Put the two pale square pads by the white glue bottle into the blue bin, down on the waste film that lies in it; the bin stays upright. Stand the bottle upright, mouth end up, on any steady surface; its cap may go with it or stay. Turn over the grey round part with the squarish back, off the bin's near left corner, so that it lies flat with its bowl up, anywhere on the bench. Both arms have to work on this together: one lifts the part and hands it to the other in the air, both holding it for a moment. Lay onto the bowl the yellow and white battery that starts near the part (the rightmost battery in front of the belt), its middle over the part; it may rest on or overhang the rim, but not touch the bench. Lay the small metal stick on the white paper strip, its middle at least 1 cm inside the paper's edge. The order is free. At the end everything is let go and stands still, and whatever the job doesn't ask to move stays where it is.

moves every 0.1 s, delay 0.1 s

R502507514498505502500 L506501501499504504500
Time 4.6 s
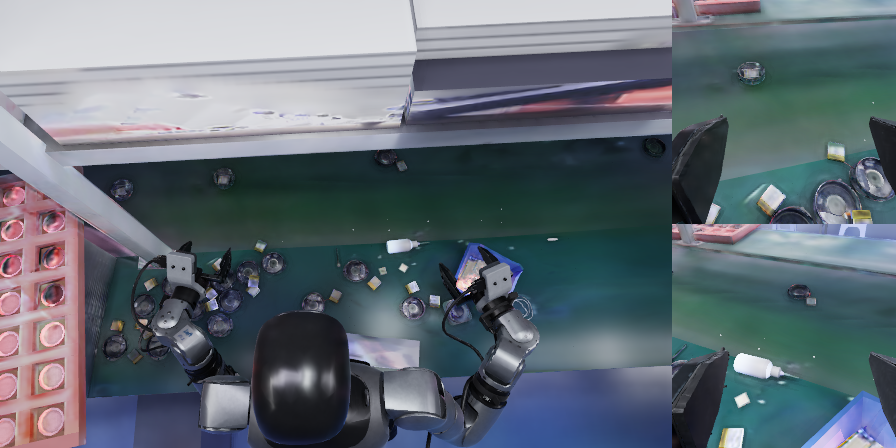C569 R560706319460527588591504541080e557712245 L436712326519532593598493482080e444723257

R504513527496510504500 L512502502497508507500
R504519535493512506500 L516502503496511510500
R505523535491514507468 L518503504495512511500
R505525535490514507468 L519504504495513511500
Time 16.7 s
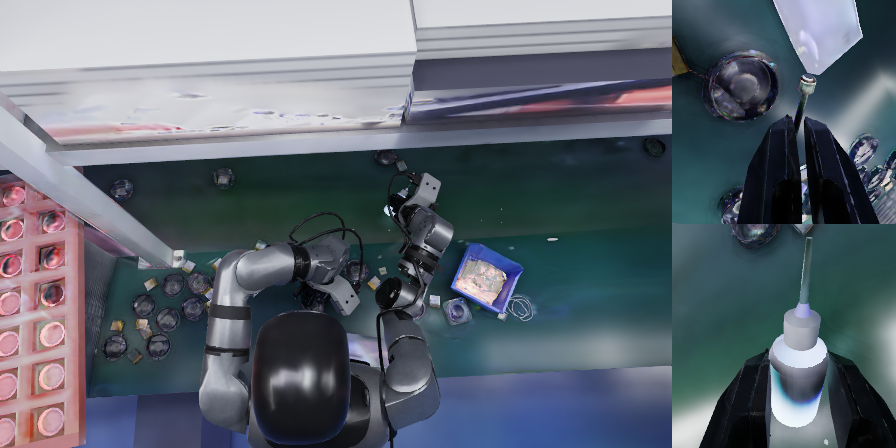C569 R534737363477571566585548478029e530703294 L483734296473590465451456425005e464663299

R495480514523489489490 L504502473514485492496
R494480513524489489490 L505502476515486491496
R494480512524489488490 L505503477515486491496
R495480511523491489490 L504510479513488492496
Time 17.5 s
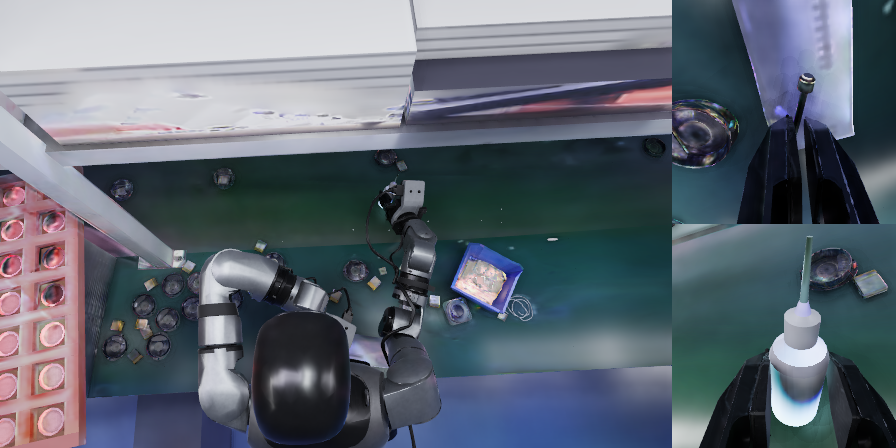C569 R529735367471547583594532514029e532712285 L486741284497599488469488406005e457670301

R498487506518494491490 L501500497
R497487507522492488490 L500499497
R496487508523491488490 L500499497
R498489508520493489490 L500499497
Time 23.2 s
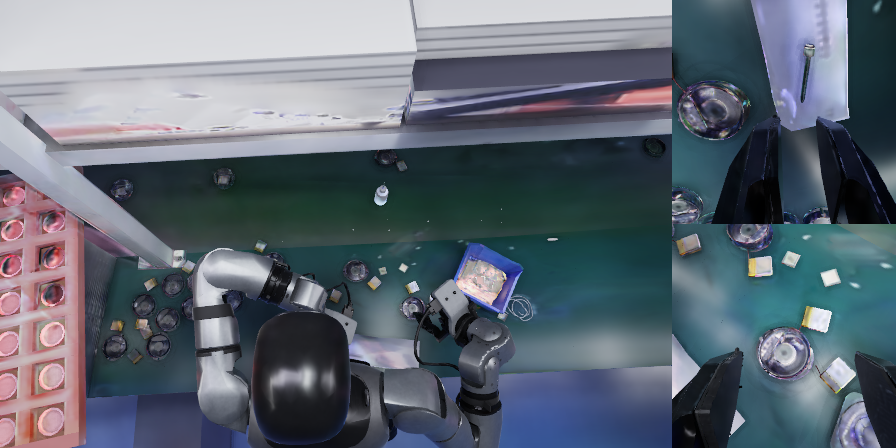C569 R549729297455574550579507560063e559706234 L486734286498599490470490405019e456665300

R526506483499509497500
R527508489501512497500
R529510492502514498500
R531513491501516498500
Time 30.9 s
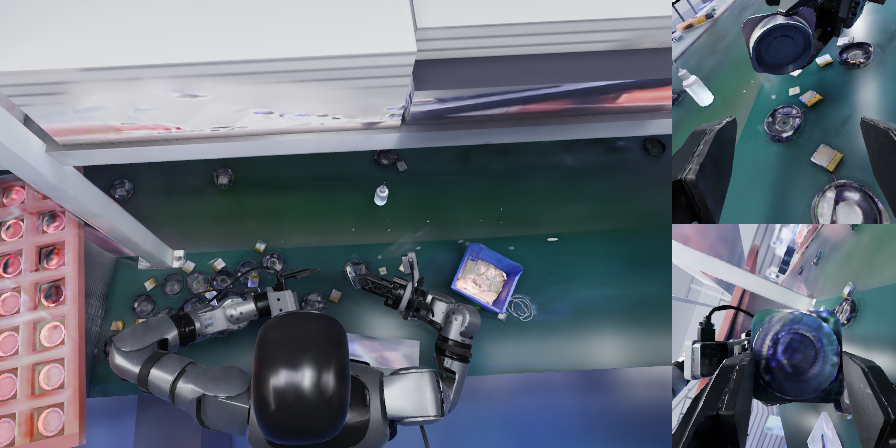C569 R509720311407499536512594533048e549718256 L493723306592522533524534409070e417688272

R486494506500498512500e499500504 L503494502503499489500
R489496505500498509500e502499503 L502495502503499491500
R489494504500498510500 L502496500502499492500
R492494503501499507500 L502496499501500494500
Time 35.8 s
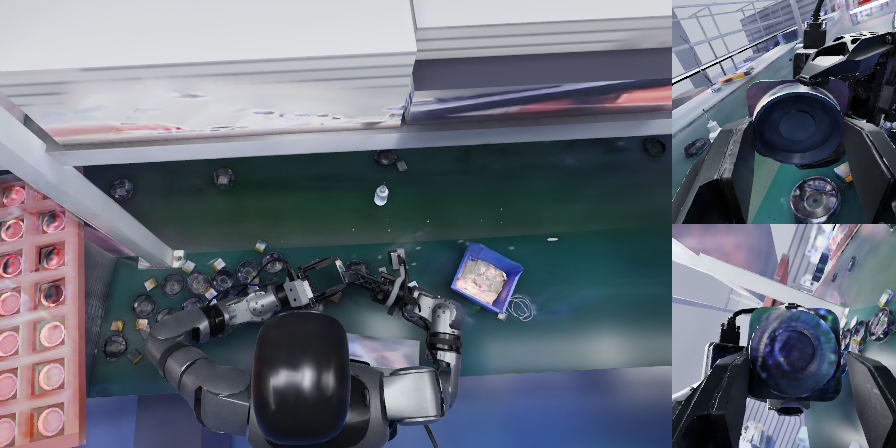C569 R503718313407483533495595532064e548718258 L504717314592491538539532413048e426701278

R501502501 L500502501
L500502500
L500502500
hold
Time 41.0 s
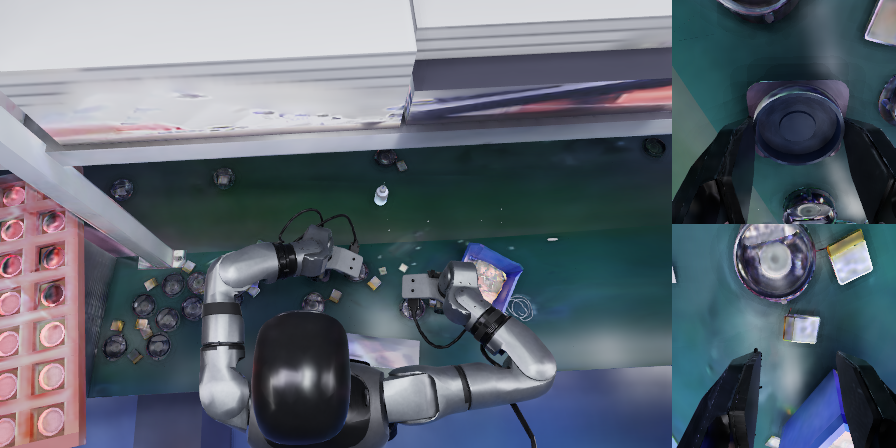C569 R554736303499600499507501600042e575677265 L491742321500600500473500404048e458675301

hold
hold
R500508500499503500500 L499503500
R500515501499504500500 L499505500
R501518502500505499500 L499507500
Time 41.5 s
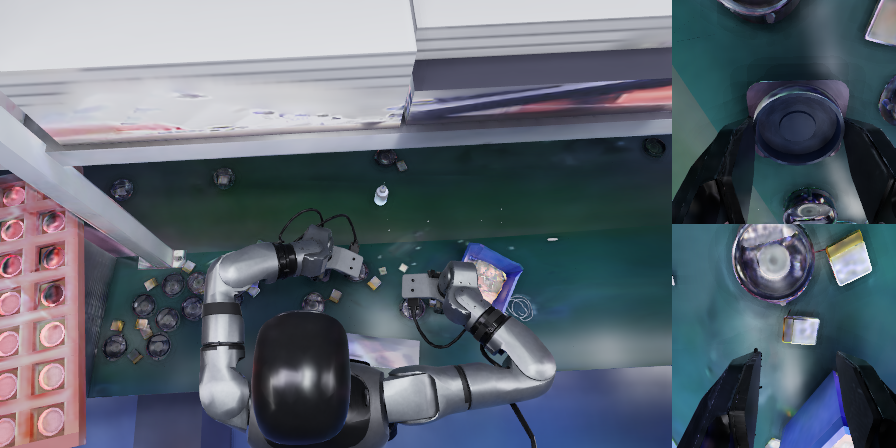C569 R554737303499600499508501600042e575678265 L491742322500600500473500404048e458675301

R502516501500505499500 L499507499
R502513501500504499500 L500507498
R501510501 L501506497
R501508501 L500506497
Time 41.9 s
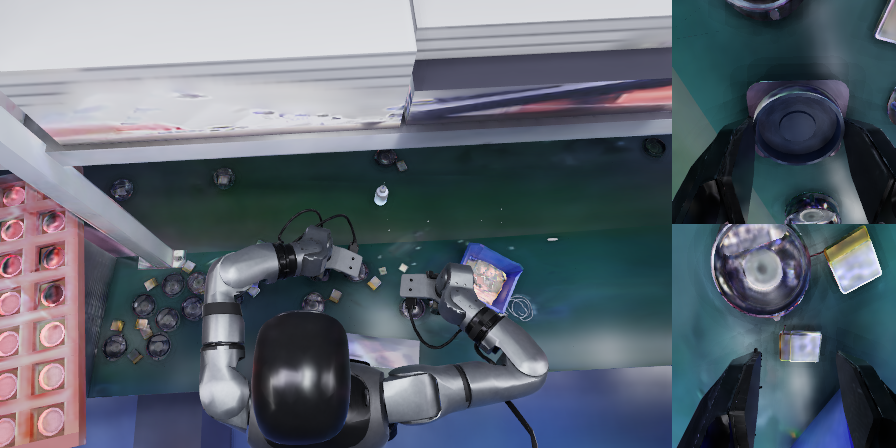C569 R554742303499600499514501599042e574682266 L491744322500600501474501403048e458676301

R500508500 L500506498
R500509500 L500507498
R500508500 L500505498
R500507499 L500504497
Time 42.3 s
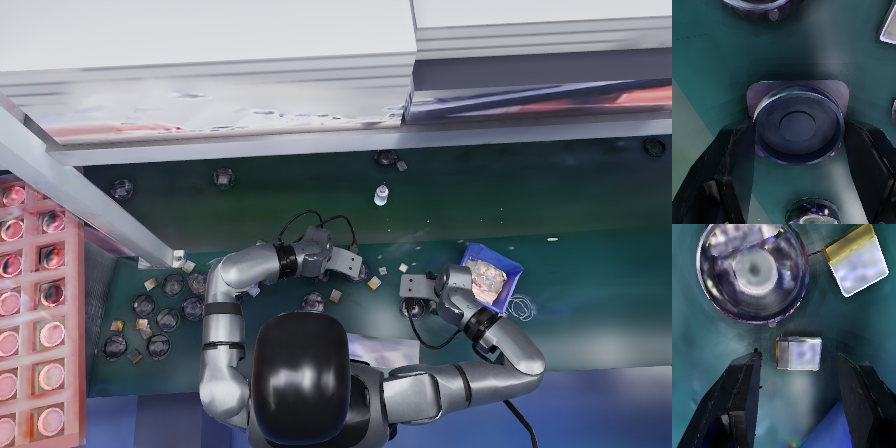C569 R554745303499600499515501599042e574684267 L491745322500600501474501403048e458677301

R499504499500500500494 L500503497499500501519
R499503499500500500494 L500503497499500501519
R499501499500500500488 L500503497499500501512
R499501499500499500488 L500503497
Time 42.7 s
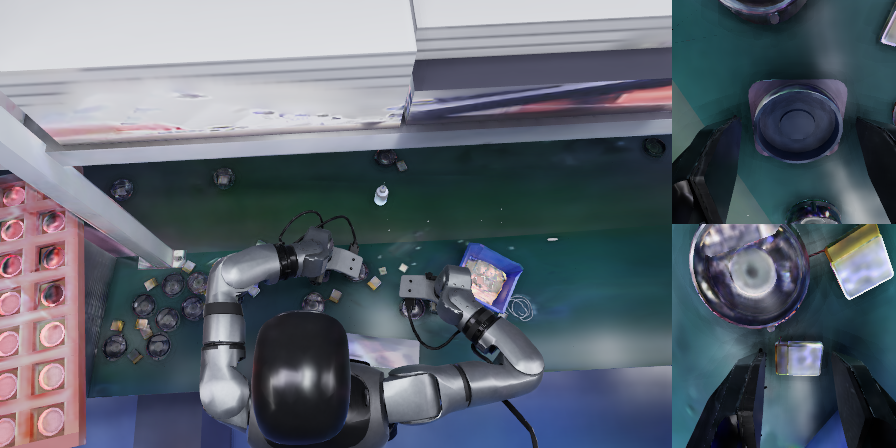C569 R554746303499600499515501599032e574685267 L491745322500600501474501403065e459677301

R499501499500499500488 L500502498
R499501499499500500488 L500501499
R499501499499500500488
R499501499499500500488
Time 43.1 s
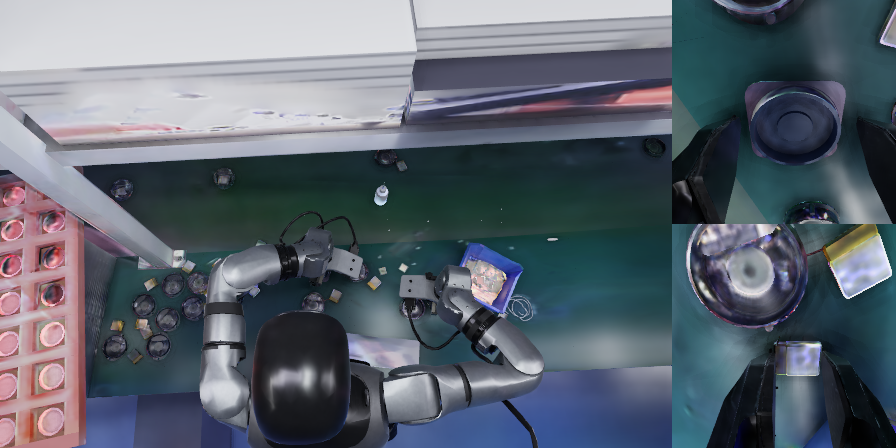C569 R554746304500600500515500599024e574685266 L491746322499600500474500403065e459677301

R499501499500500500494
R499501499500500500494
R499501499500500500494
R499501499499500501504
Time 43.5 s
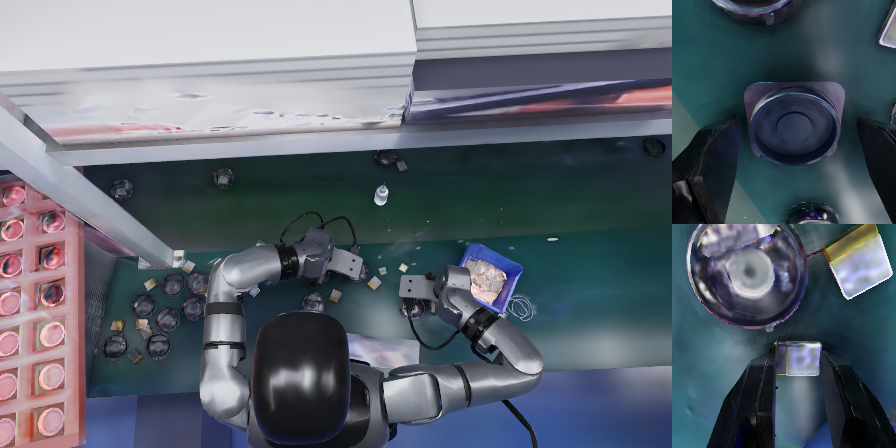C569 R554746304500600500515500599024e574685267 L491746322499600500474500403065e459677301

hold
hold
hold
hold
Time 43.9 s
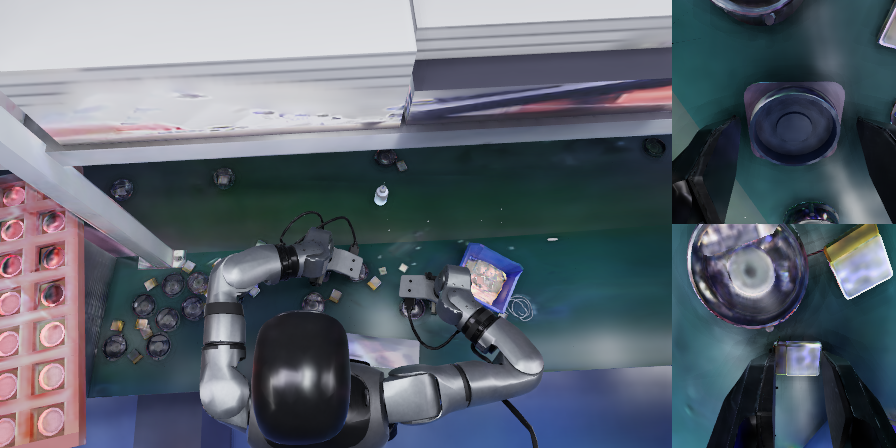C569 R554746304500600499514501599024e574685267 L491746322499600500474500403065e459677301

L497486499
L495471499
L495465497499501499500
R491488500500499501500 L487472493498502497500
R482476500500499502500 L477480491497502496500
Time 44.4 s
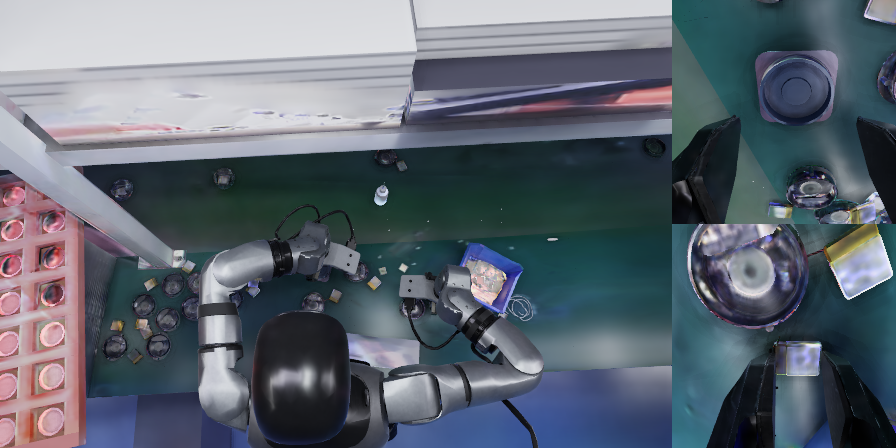C569 R554746304500600499514501599024e574685267 L488737322499600502473501404065e455671301

R476467501500498503500 L472483490497503496500
R471475507501498505500 L473486488498505496500
R466485512500497507500 L471488489498505496500
R463493514499497508500 L469489490498505496500
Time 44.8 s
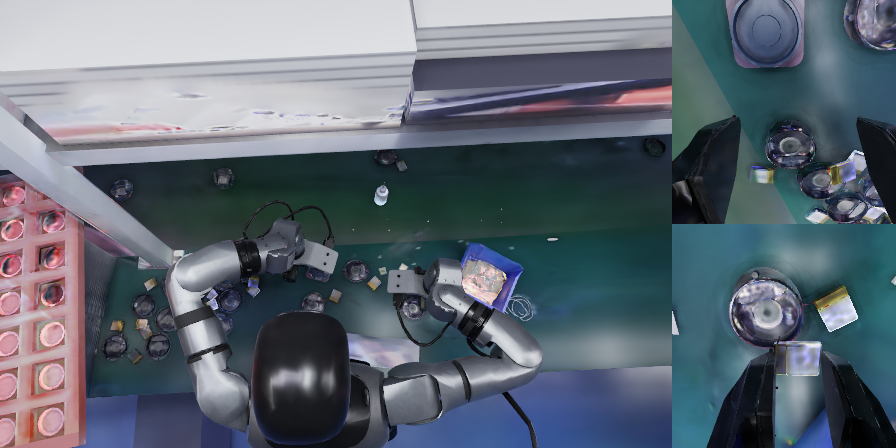C569 R544737305494600499511502599024e572684271 L477731320503600499473500404065e443666297

R478496509499499504500 L481493493499505497500e476499487
R479498510499499503500 L481493493499505497500e477500486
R474497513500498505500e488500522 L478492494500505497500
R465496517501497507500e483501526 L470488494500504496500
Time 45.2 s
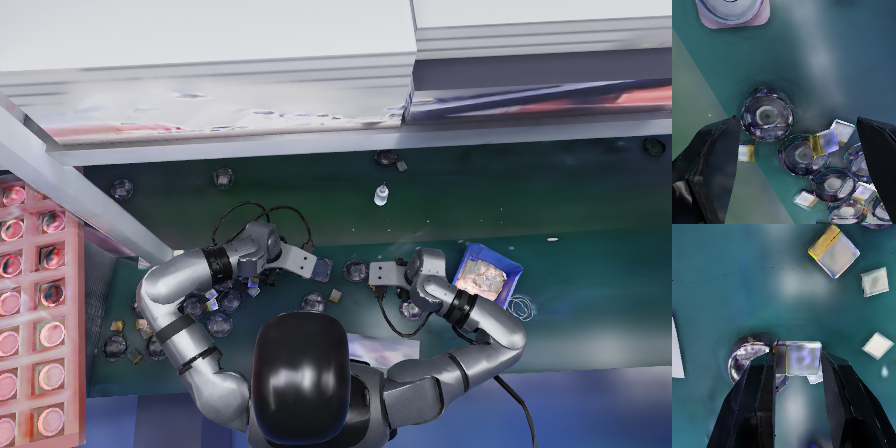C569 R533736309486599497506504600024e568687278 L467729317507600497469499405065e433665292

R478499509499499504500 L481492494500505498500
R476500510499499503500 L481493494499505497500
R472497514500499503500 L476492494499504497500
R464496517501498505500 L468489494499503496500
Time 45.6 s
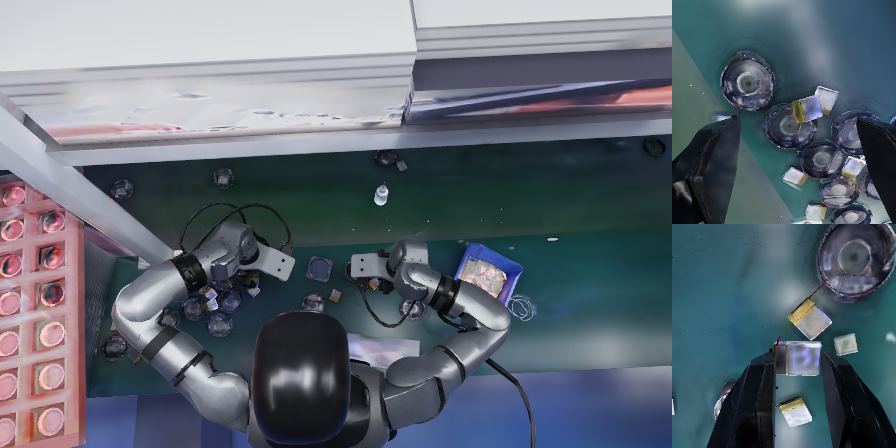C569 R522736312480598495502505600024e563688286 L458726315510599496466499406065e426664285

R478497513 L479492496500504497500
R477497514501500501500 L492496498500503498500
R472496516502499499500e475494521
R464496518e468493524
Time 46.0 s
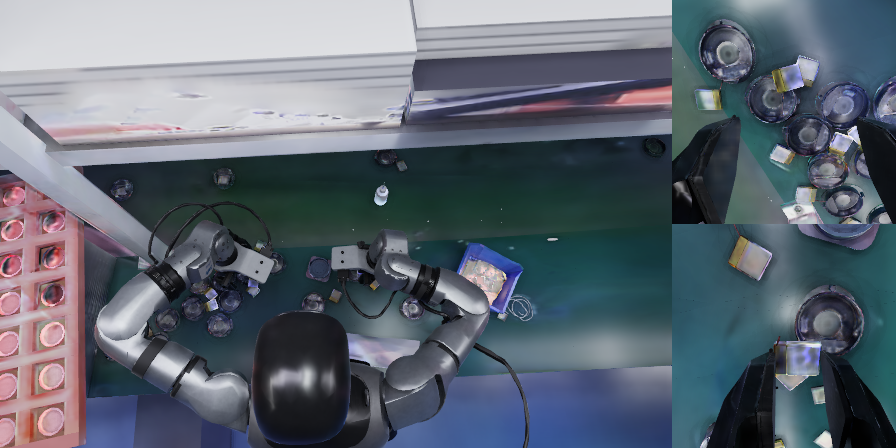C569 R511735316476597494499506600024e555690292 L451724314512599495463499407065e421664279

R478498512
R480499509501501497500
R480498510502501494500
R477496510503501494500
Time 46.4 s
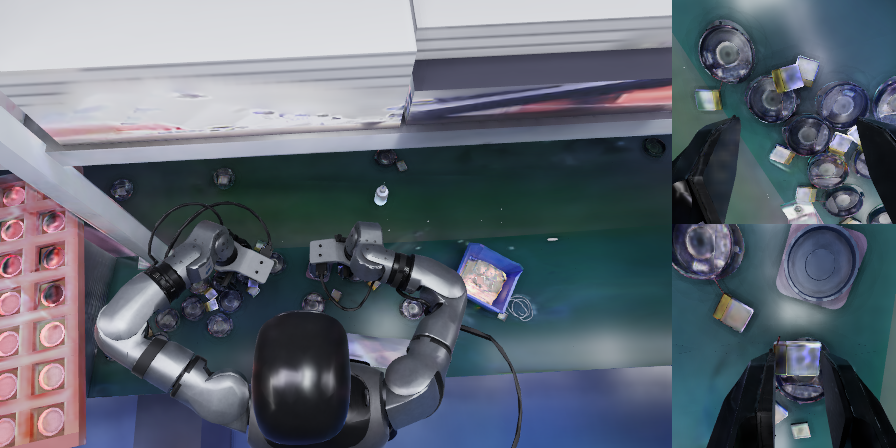C569 R501736319479598494497506600024e545689298 L451724314512599494463499407065e421664279

R485497511503503493500
R489497509502502495500
R491497509502502496500
R492497507503502495500
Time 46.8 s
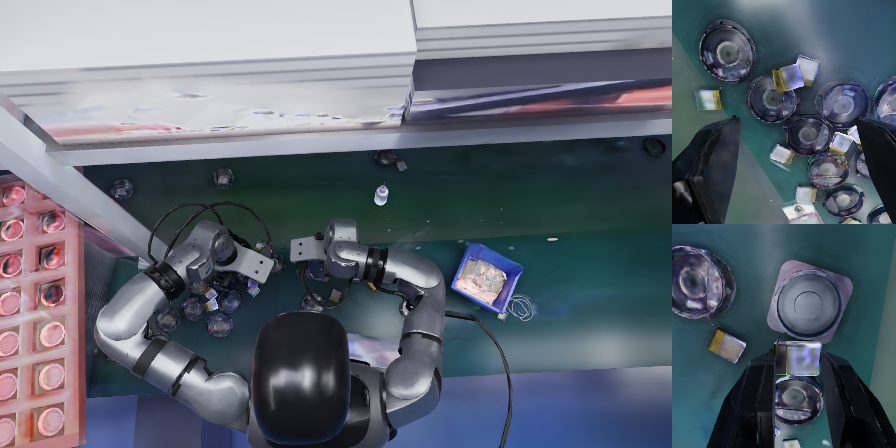C569 R495736320486599495498505600024e536687302 L451724314512599495463500407065e421664279

R492496506504502493500
R493496506504502491500
R494496506503503491500
R494497506503503491500
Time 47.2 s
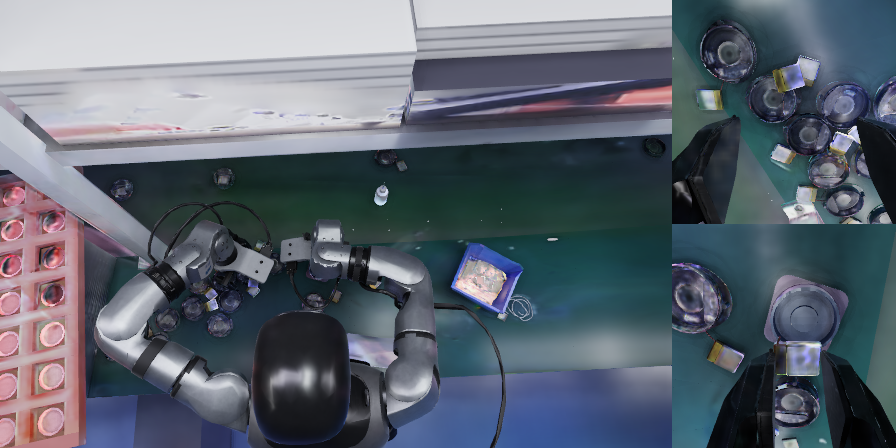C569 R492736321494600496499504600024e529686303 L451724314512599495463500407065e421664279

R497497506503503494500
R499496506503502497500
R500495506
R499494505
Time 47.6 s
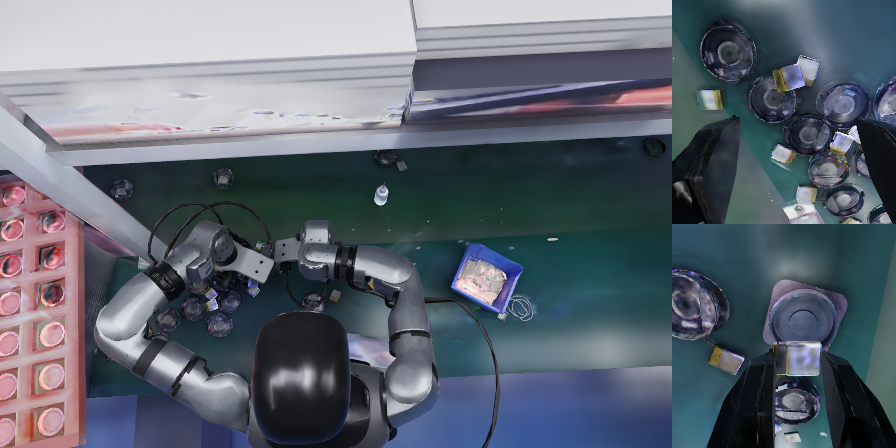C569 R491737321501600497502503600024e524684303 L451724314512599495463500407065e421664279

R498494505
R498495505
R499496504
R499498502
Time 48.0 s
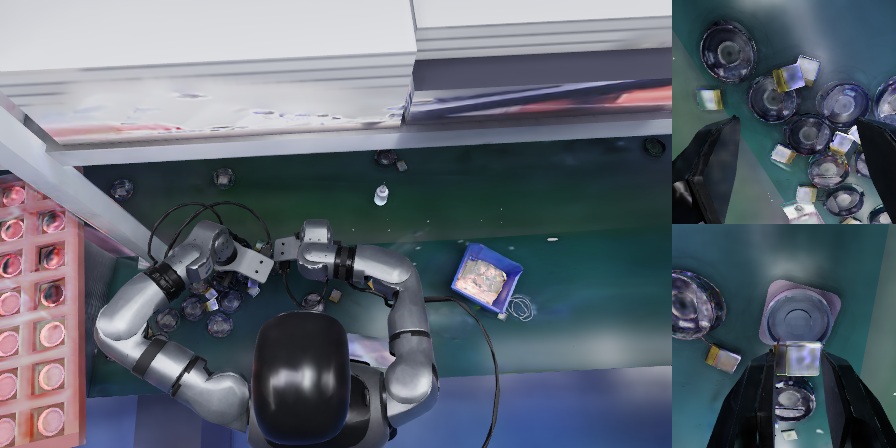C569 R491736322501600499502501600024e524684303 L451724314512599495463500407065e421664279

R499498501
hold
hold
hold
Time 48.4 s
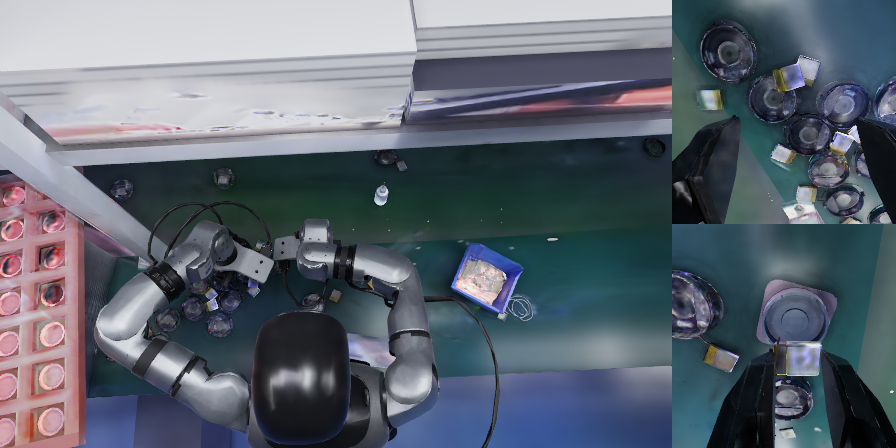C569 R491735322501600499502501600024e524684303 L451724314512599495463500407065e421664279

hold
R498512499
R496523498
R497523499
R500516502
R501509502
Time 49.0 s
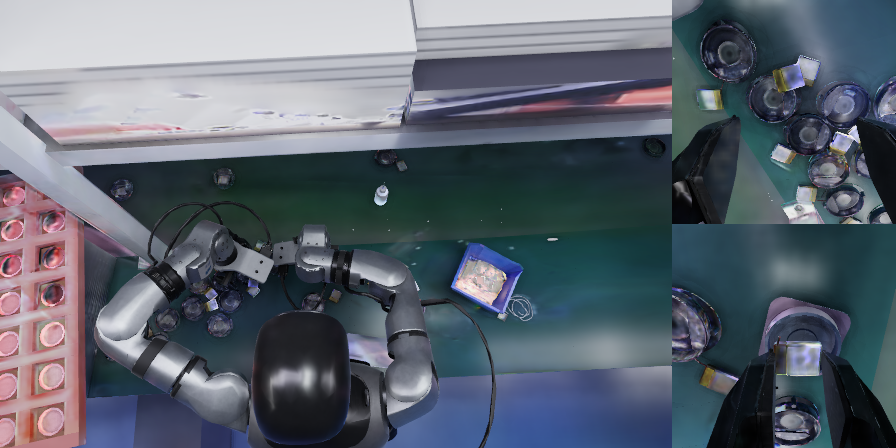C569 R489742322500600499502501600024e522688302 L451724314512599495463500407065e421664279

R501506500
R500503499500500500514
R500503499499500500508
R500503499
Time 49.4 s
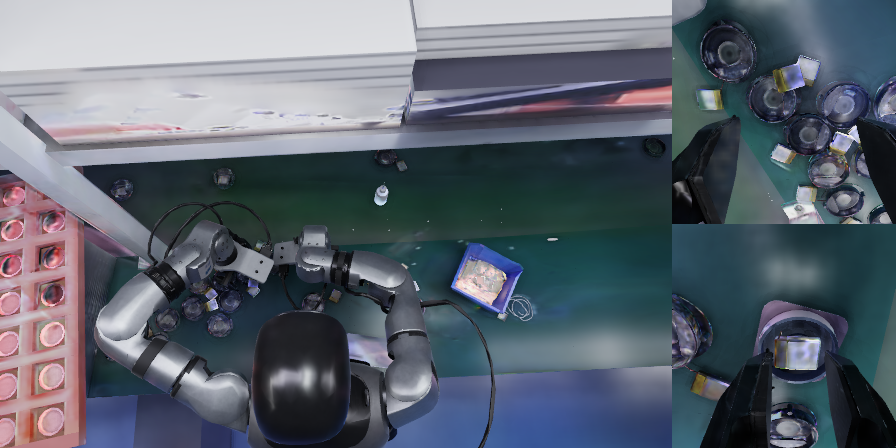C569 R489743322500600499502501600034e522689302 L451724314512599495463500407065e421664279

R501502499
hold
hold
hold
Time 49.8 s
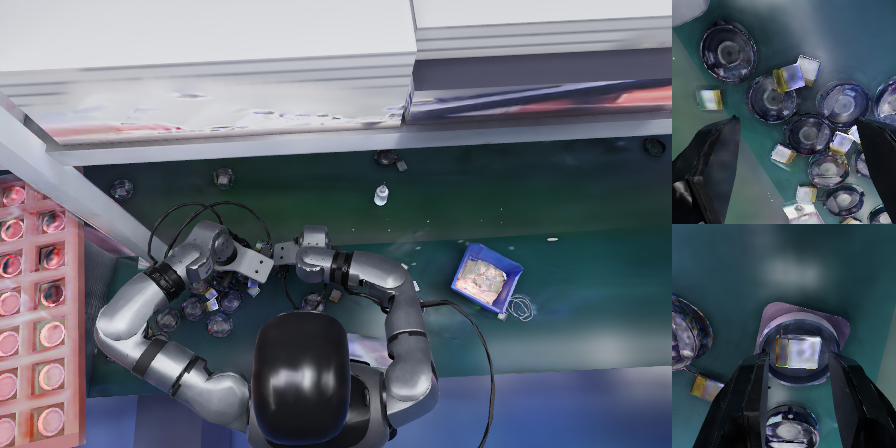C569 R489743322500600499502501600033e522689301 L451724314512599495463500407065e421664279

R500491500
R500482500
R514479499500498504500
R527482498500495508500
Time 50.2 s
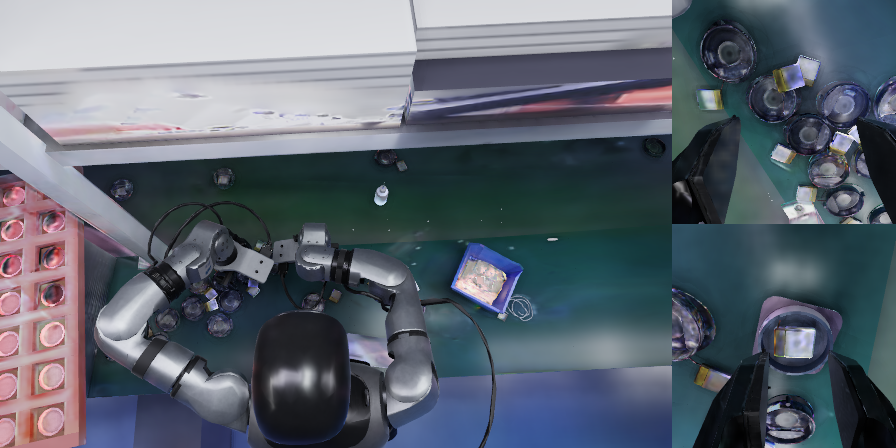C569 R490740322500600499502501600033e525687302 L451724314512599495463500407065e421664279

R529485497500494510500
R525491496501491511500
R528498496501490510500
R532501498501490510500
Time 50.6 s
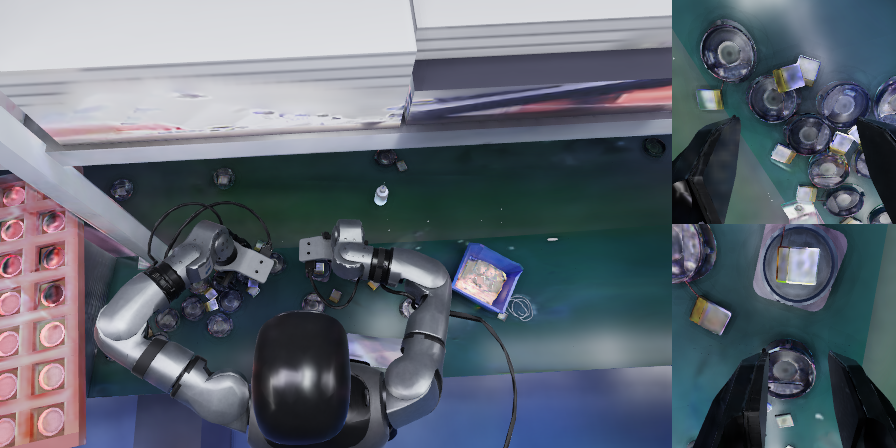C569 R503736322491600499498501600033e541686301 L451724314512599495463500407065e421664279

R518499499501491508500
R518498500501491504500
R520498500501490500500
R525499499501492498500
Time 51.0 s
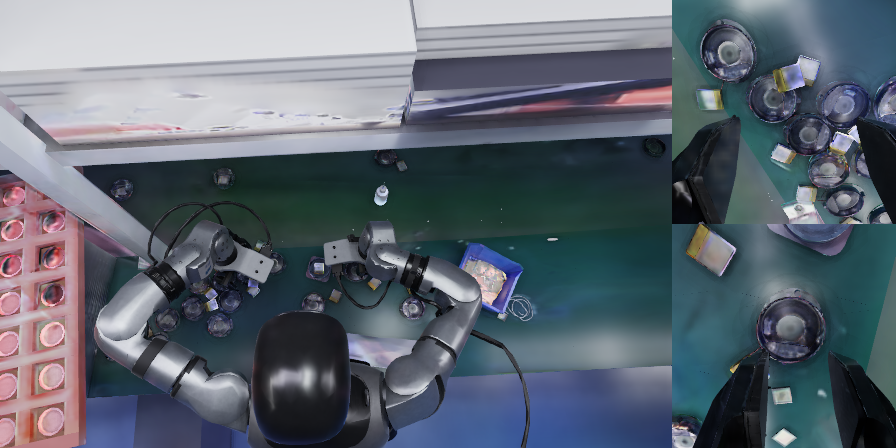C569 R514737322485599498489500599033e553686295 L451724314512599495463500407065e421664279

R519500498501492498500
R516501499501493498500
R514500499501494496500
R512499499500495495500
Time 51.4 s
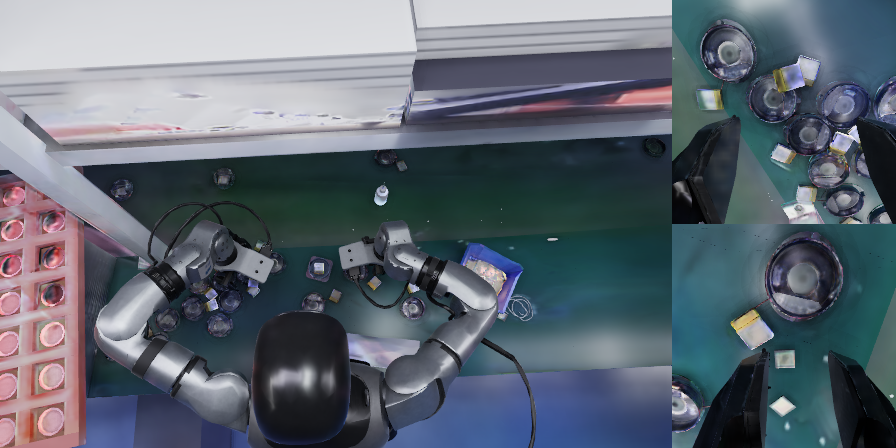C569 R521737322488599498480499598033e558684292 L451724314512599495463500407065e421664279

R511499500500496494500e501489501
R509498501501496494500e501489502
R510500499500497495500
R510501497500497495500
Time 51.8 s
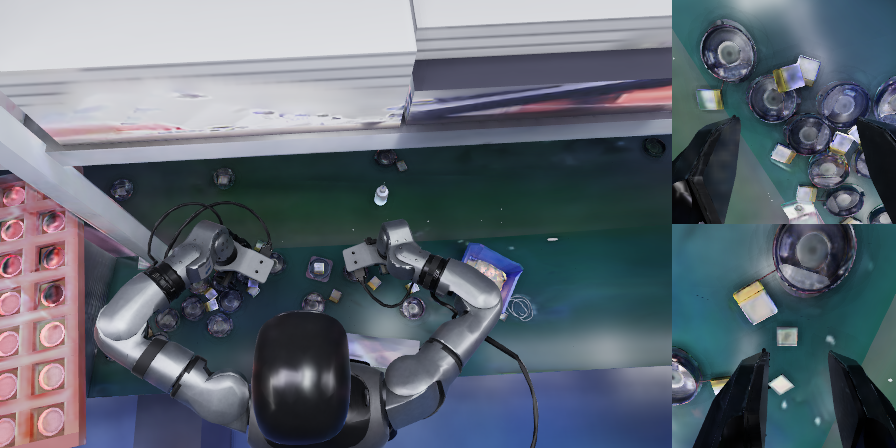C569 R525737321496600498475501597033e559681292 L451724314512599495463500407065e421664279

R508499500500497495500
R505499501501498497500
R502499501
hold
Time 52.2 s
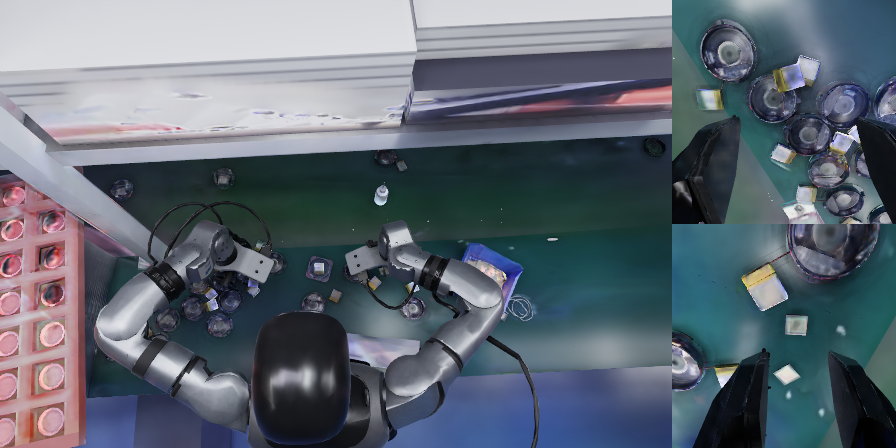C569 R527737321500600499472501596033e559680292 L451724314512599495463500407065e421664279

hold
R501499501
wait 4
R500508500500501500500
R500515499
R501518500500502500500
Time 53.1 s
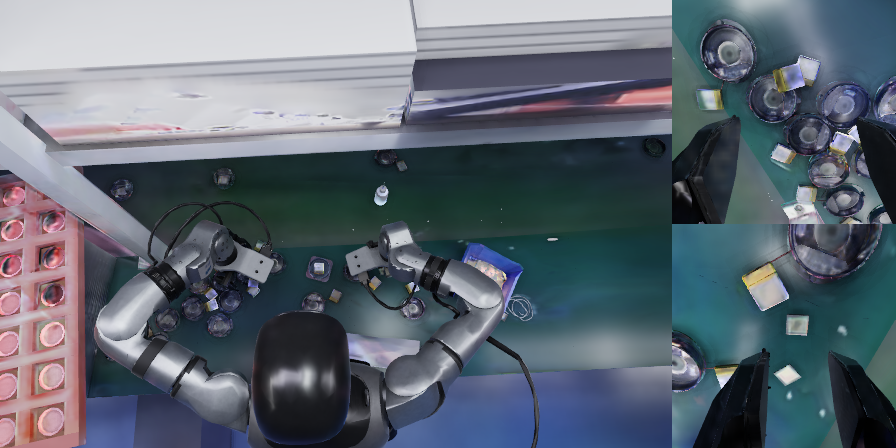C569 R527738321500600499472501596033e559680292 L451724314512599495463500407065e421664279

R501516500
R501513500500502499500
R500508499
R500508499
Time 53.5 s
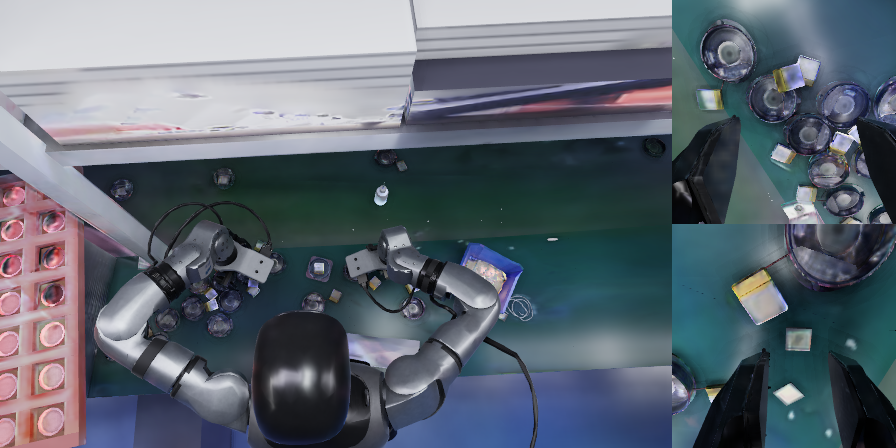C569 R527743321500600499474501597033e559683292 L451724314512599495463500407065e421664279

R500508499
R500509499
R500508499
R500508499
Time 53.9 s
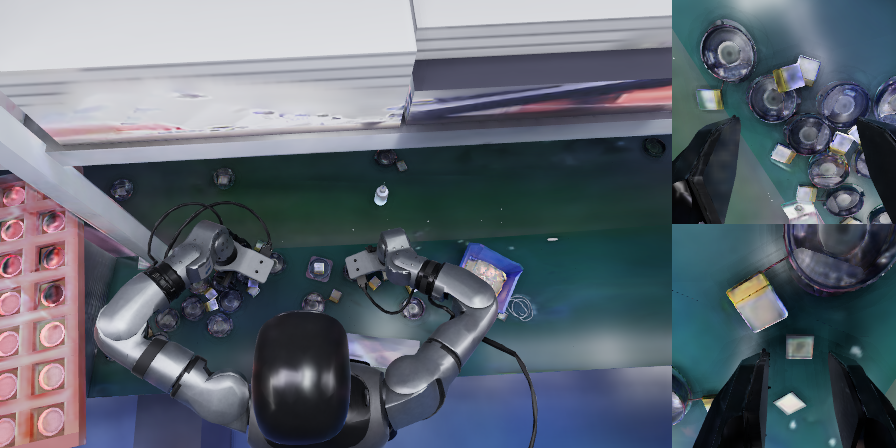C569 R527746321500600499475501597033e558685292 L451724314512599495463500407065e421664279

R500506499
R500504499
R500504499499499500495
R500504499499500500495
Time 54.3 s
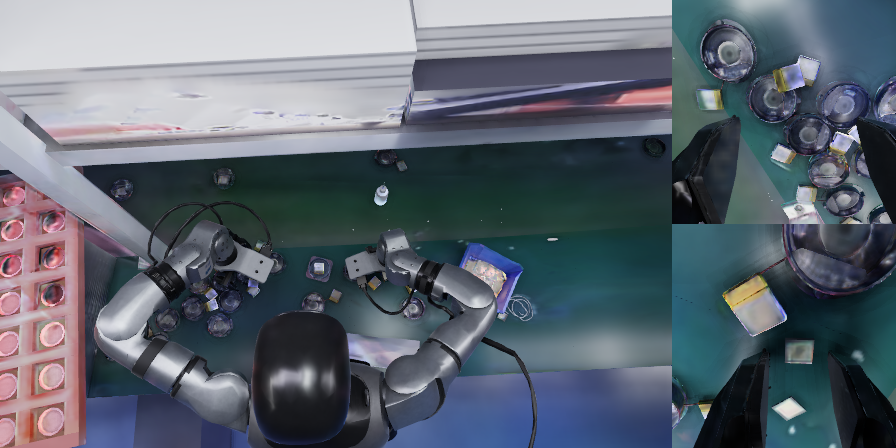C569 R527746321500600500475500597030e558685292 L451724314512599495463500407065e421664279

R500504498499500500490
R500504497499500500490
R500503496498500500490
R501503495498500500490
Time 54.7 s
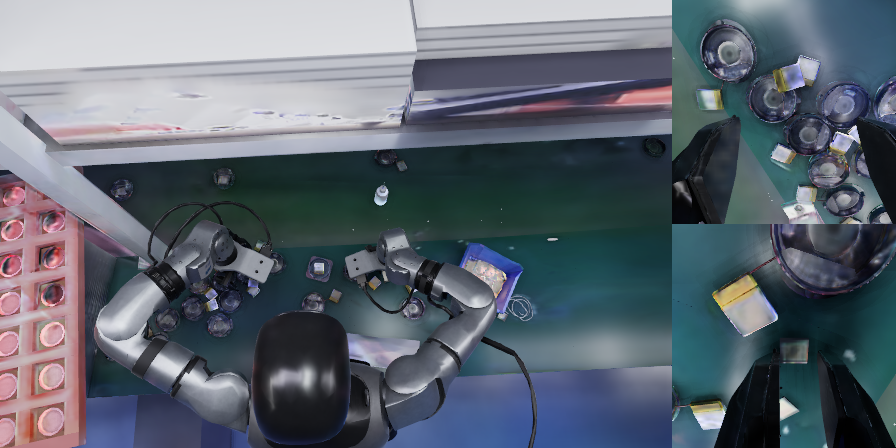C569 R527746322500600501475499597017e558685292 L451724314512599495463500407065e421664279

R501503495498500500491
R501503495498500500492
R501503495498500499495
R501503495498500499495
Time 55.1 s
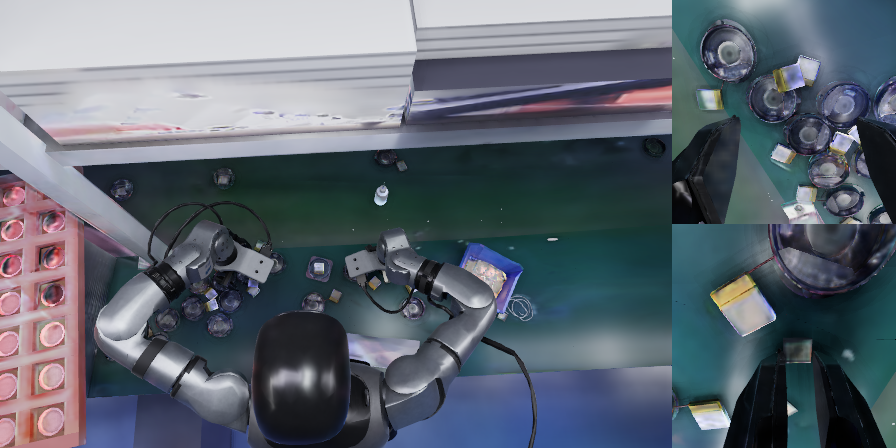C569 R527746322500600502475498597015e558685292 L451724314512599495463500407065e421664279

R501503495498500499505
R500503495
R500503495
R500503495
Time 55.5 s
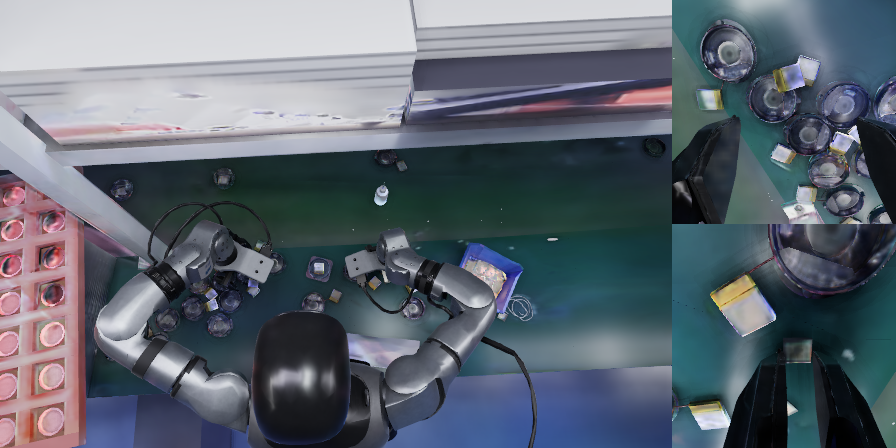C569 R527746322500600502475498597015e559684292 L451724314512599495463500407065e421664279

R500503495
R500503495
R500503495
R501503495
R501503495
R500503495
R501503495
R501503495
R500503495
R504480495497501500500
R508457495496502501500
R518455498497506503500
R524466502497509504500
R530478501495510505500
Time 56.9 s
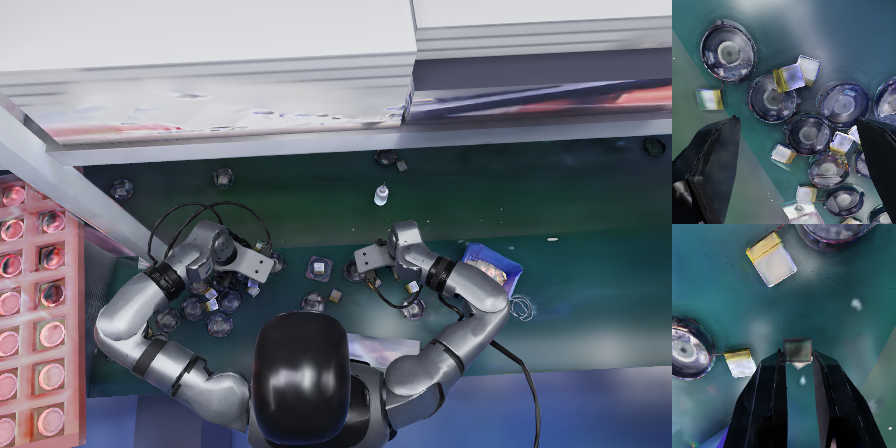C569 R533736320501600496481504598015e562679290 L451724314512599495463500407065e421664279

R520485503498507504500
R523487503500507503500
R528487502500509502500
R537486502500511502500
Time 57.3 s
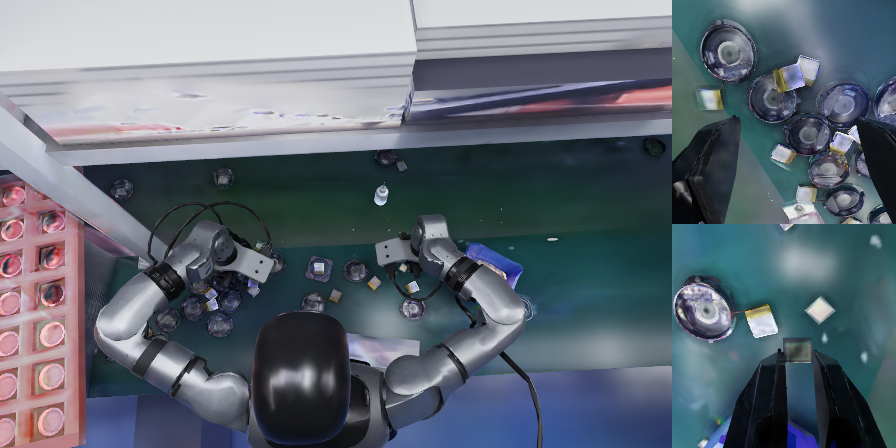C569 R543732319497600490491509599015e566675285 L451724314512599495463500407065e421664279

R525488503501508502500
R525488503503507501500
R530487502504508500500e506485487
R538486501504510499500e506484485
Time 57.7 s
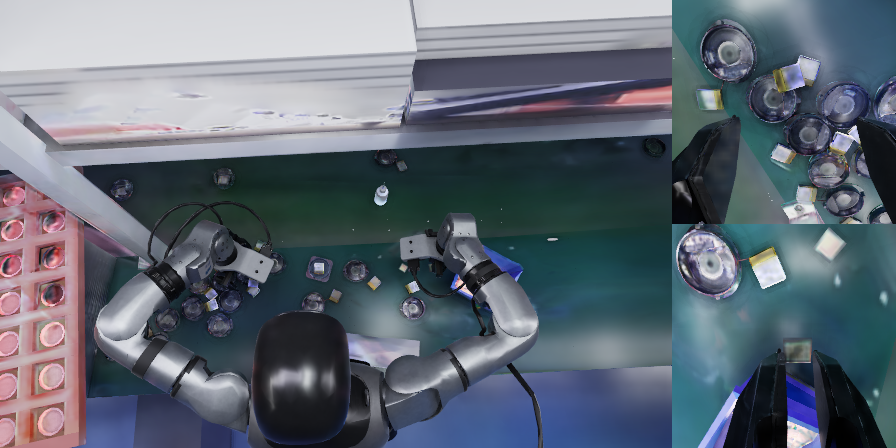C569 R554729319496599490502510599015e569672281 L451724314512599495463500407065e421664279

R527490501503507500500
R527493499504507500500
R533493498505508498500
R540491498506510497500
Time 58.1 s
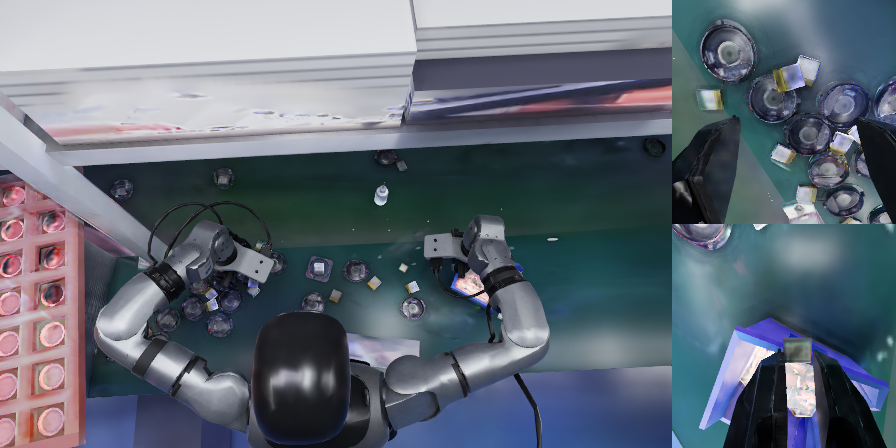C569 R566727317497600493512508599015e571668276 L451724314512599495463500407065e421664279

R528492501506506498500
R518505502504504499500
R510516503503502500500
R508519503503503500500
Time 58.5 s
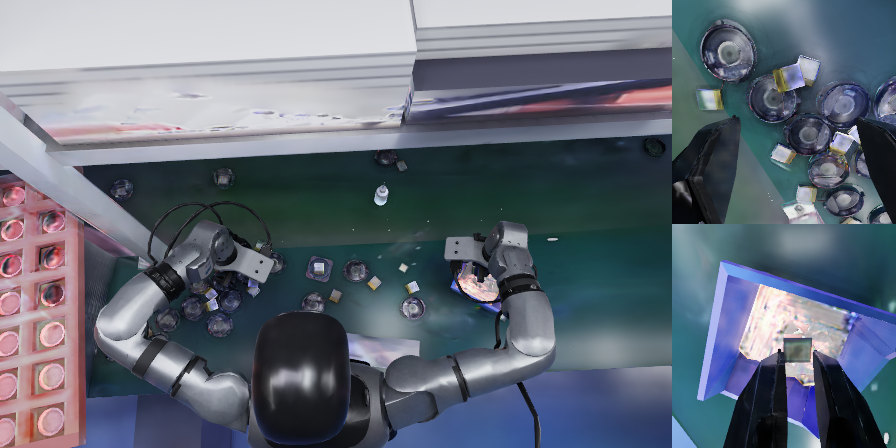C569 R575728316500600496519504598015e572667273 L451724314512599495463500407065e421664279

R507515504503502500500
R506511504503502500500
R506509504503502499500
R505506503503502499500
